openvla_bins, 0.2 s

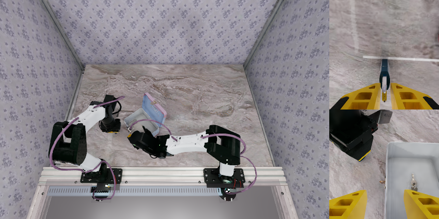R -149 118 892, -55 -26 79, 74 -59 32, 39. L -277 117 983, 0 51 86, 100 -5 2, 10. Camera 945, 0 -50 -86

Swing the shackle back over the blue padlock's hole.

128 128 128 128 128 128 110 128 123 120 128 128 128 72
